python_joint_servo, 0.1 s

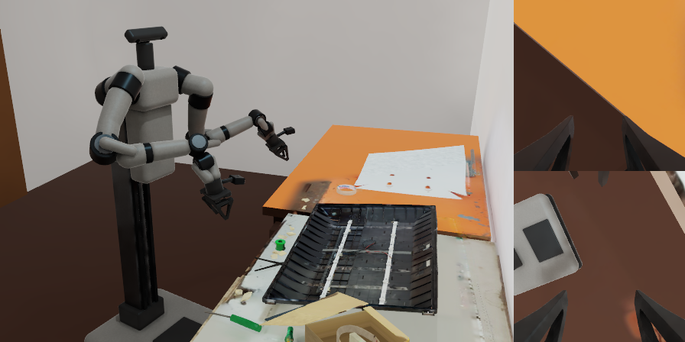R joints -25 45 -51 -127 1 74 -39, 416 -83 109, 9 22 -97, 93 -37 1, 56. L joints 21 15 66 -113 19 73 -10, 249 620 82, 34 47 -82, 81 -59 0, 39. Torso joints 680. Base. Camera 1386 -1338 839, -52 78 -34, 84 55 0
right.servo_j([-0.431, 0.786, -0.894, -2.222, 0.012, 1.299, -0.682])
right.gripper.move(0.056)
left.servo_j([0.367, 0.264, 1.157, -1.968, 0.324, 1.268, -0.170])
left.gripper.move(0.039)
torso.move(0.680)
base.move(0.000, 0.000, 0.000)

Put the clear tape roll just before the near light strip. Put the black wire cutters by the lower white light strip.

base.move(0.010, 0.000, -0.006)
